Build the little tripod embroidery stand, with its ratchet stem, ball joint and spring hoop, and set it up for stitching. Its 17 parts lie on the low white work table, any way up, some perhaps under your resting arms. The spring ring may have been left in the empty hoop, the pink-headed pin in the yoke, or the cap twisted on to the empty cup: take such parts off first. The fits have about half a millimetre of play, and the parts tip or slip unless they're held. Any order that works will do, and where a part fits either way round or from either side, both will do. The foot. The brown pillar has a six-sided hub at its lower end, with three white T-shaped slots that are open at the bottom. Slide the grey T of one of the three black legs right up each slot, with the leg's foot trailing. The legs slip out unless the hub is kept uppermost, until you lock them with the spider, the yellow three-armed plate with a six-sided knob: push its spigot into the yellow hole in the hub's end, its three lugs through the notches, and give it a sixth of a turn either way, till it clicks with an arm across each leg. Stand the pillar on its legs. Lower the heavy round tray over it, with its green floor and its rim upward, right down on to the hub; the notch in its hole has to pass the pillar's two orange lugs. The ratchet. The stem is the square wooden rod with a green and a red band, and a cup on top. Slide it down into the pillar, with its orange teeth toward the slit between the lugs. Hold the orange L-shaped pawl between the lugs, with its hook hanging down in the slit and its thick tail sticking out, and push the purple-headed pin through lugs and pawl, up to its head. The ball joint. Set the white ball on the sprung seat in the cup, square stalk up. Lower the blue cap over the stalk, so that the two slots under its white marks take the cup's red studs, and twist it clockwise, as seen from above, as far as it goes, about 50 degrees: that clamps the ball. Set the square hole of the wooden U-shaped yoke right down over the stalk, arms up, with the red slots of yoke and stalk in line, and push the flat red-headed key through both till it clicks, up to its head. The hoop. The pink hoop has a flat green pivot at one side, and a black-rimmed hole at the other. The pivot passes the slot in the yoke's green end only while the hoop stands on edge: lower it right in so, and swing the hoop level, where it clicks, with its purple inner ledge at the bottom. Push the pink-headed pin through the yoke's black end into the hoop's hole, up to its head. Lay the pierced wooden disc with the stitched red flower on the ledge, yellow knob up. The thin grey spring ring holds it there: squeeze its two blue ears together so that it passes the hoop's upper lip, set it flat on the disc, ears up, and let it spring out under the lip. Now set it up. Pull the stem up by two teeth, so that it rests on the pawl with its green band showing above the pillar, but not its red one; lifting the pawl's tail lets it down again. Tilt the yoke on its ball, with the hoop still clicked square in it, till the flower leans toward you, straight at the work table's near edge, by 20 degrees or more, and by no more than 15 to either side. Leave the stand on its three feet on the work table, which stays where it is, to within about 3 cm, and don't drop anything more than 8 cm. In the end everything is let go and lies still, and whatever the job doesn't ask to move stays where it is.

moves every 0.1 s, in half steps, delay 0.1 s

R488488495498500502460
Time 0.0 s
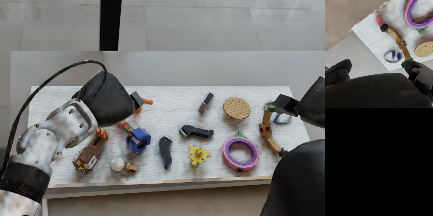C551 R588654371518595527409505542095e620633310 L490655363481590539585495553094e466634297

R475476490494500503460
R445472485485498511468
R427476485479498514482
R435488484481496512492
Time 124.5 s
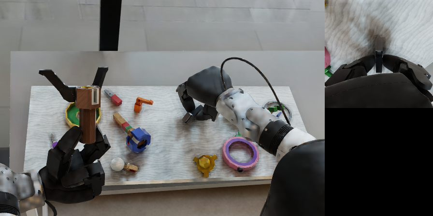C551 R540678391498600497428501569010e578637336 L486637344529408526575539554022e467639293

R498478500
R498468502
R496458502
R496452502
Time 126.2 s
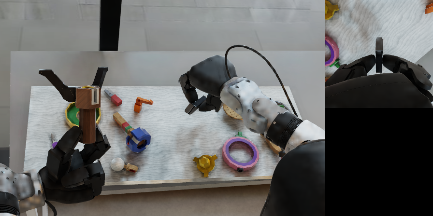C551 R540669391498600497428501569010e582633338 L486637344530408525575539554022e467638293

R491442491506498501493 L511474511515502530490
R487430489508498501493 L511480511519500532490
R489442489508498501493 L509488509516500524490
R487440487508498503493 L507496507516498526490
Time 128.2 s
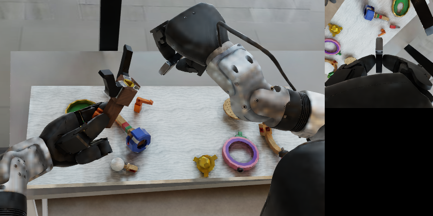C551 R520624376491595530422475557010e577615340 L494636352581442504522536591022e468642289

R503502506 L509498513532468521490
R504502504 L509498513532466521490
R504502504 L509500513530464521490
R504502504 L509500511528464521490
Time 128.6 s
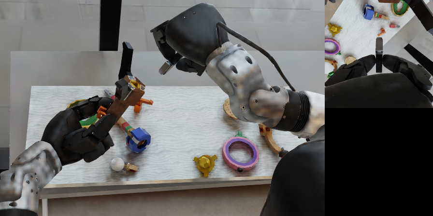C551 R520624377491595530423474558010e577615340 L495637354585449512500523597022e470647286

R504502504 L511498511528464519490
L509500511526462518490
L509500509526462518490
L511502509524462518490
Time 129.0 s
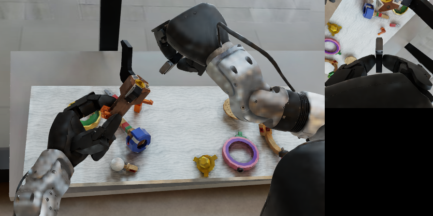C551 R521625377492595530423474558010e577615340 L496638356585454525476509597022e475652283

L515502507522462518490
L515504507522462518490
L515504507523462516490
L515504507521462516490
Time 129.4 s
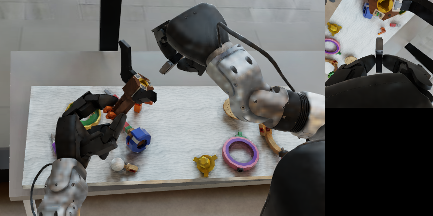C551 R521625377492595530423475558010e577615340 L498640358581457540454496589022e481658281

L518502506521460516490
L518502504518460518490
L520502504519460516490
L520500504519462516490
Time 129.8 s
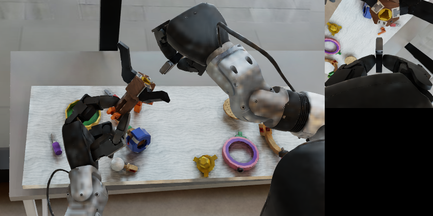C551 R521625377492595530423474558010e577615340 L499641360572459556434484573022e489662281

L520500506519462516490
L518498502513476513490
L518494500509490509490
L516492497505500507490
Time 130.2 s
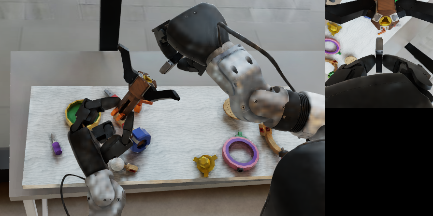C551 R521625377492595530423474558010e577615340 L500642361564459565423476560022e494665282

L514494497
L514492495
L514492497
L510492497
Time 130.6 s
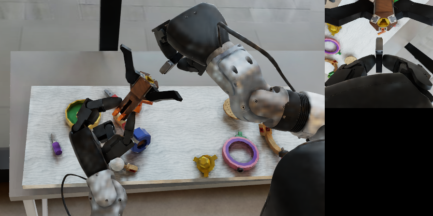C551 R521624377492595530423474558010e577615340 L501642361564459565424475560022e495665282

L506494499
L504496498
hold
hold
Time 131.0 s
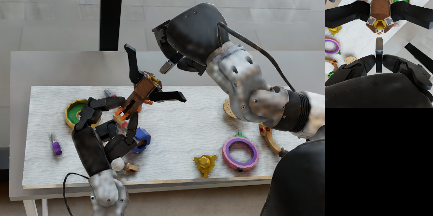C551 R521624377491595530423474558010e577615340 L501641360565459564424474560022e495665282

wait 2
R498504498
R494510497500502498494
R492514497
R492516497500502496494
R496510500
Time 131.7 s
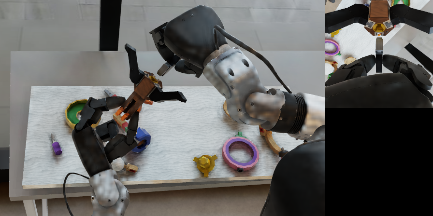C551 R520626377492595531423475559010e576616340 L501641360565459564424474560022e495665282

R498506500
R500504498
hold
hold
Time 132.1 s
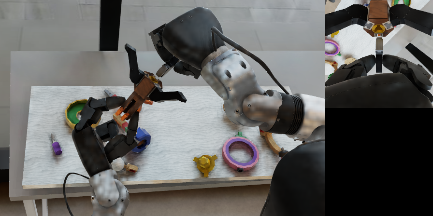C551 R520627377493595531424475559010e575616340 L501641360565459564424474560022e495665282

hold
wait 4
R498500500502498498494
R498502500
R496504500
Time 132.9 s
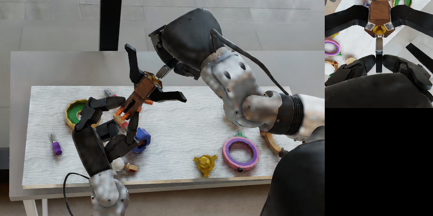C551 R520627377494595531423476559010e575616340 L501641360565459564424474560022e495665282

R496504500
R496504500
R496506500
R496506500
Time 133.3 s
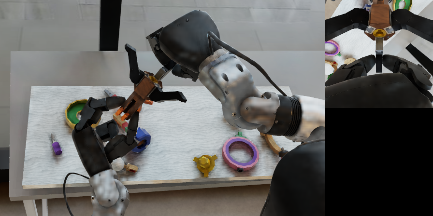C551 R519628376494595531422476558010e575616340 L501641360565459564424474560022e495665282

R498504500
hold
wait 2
R496506500
R492512497
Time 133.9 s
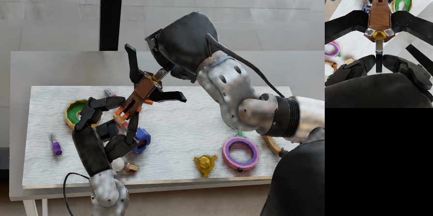C551 R518629376494595531423476558010e574617340 L501641360565459564424474560022e495665282

R494510497
R494510497
R494510497
R494510497
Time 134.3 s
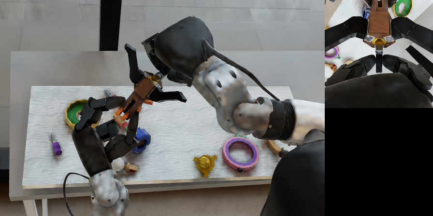C551 R517631375494595531422476558010e573618340 L501641360565459564424474560022e495665282

R496508498
R496508498
R498504500
hold
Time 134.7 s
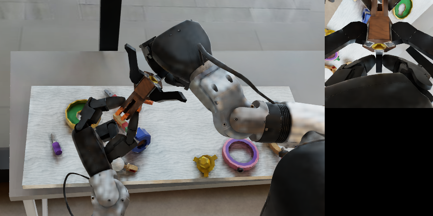C551 R516632375493595532423475559010e573619340 L501641360565459564424474560022e495665282

R498504498
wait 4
R500500500
R500500502
R500500500500500500525
R500500500500500500525
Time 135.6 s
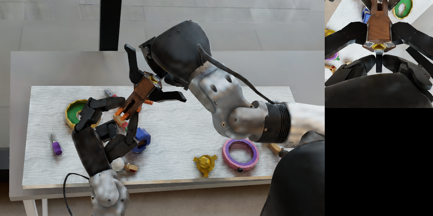C551 R516632375494595532423475558011e572619340 L501641360565459564424474560022e495665282

R502498500500502502518
R502498502500502502513
R502498502500502502510
R502498502500502500508
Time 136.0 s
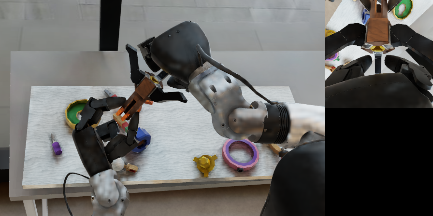C551 R516632375494595532423475558024e572619340 L502641360565459564425474560022e495665282

R502498502500500500507
R502498502500500500506
R500498500500500500505
R502486496500500502505
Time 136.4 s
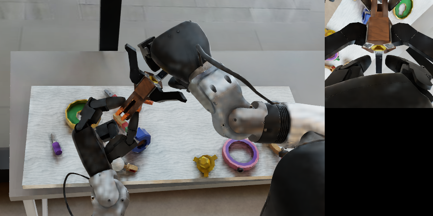C551 R516632375494595532423475558025e572618340 L501641360565459564424474560022e495665282

R503474492500500500505
R501462486500500500505
R502456482500500500505
R516462481496498498513
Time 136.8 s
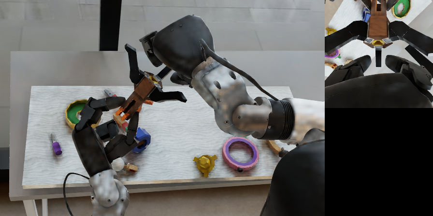C551 R517626373494594533423475559025e574615340 L501641360565459564424474560022e495665282

R528468480496498496513
R546476476493494489511
R559478471491490485508
R551484475491490487507
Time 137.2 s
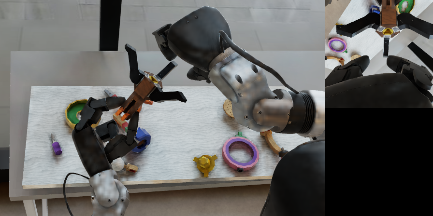C551 R525621371499595530422480559032e580611339 L501641360565459564424474560022e495665282

R551496471490484483506
R559506469486482479505
R555508475488484479505
R545524472484480476505
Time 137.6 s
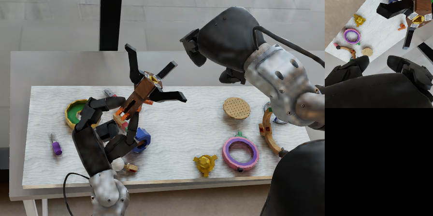C551 R536620367507597525416492554033e591609337 L501641360565459564424474560022e495665282

R547536474480478474505
R547550474476476472505
R535558471476472472505
R521568472476472474505
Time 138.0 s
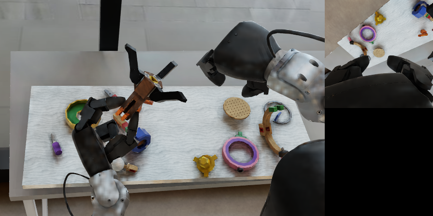C551 R544627364520597515410512543033e598610335 L501641360565459564424474560022e495665282

R514576475476472476505
R504582478476474478505
R498584482476476480505
R493568485479482484505
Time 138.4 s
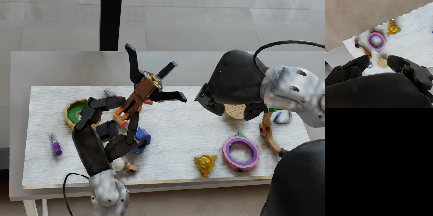C551 R546641360531595507408528526033e599614335 L501641360565459564424474560022e495665282

R487568487481484488505
R481572490483484490505
R479574492485484491505
R476572496487488491505 L500492496496508496490
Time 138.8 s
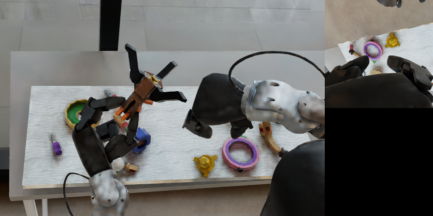C551 R542653358537593501408536513033e595619337 L501641360565459564424474560022e494665282

R472574497487490491505 L501484492495516491490
R476564500491492493505 L501482492493518489490
R494558501494494495505 L499490490491522485490
R506554501496496498505 L501496486488530481490
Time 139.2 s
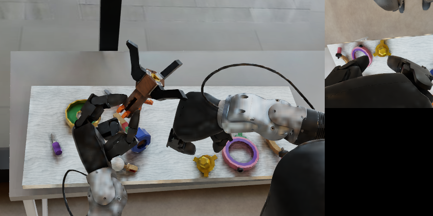C551 R538664357540591497409540506033e590624338 L502638359569457558429479568022e492664281

R506536497496498498505 L500500482486536479490
R500516496498498498505 L502502480486538477490
R498504496498498500505 L500504482486536477490
R498502496498498500505 L500506482486536477490
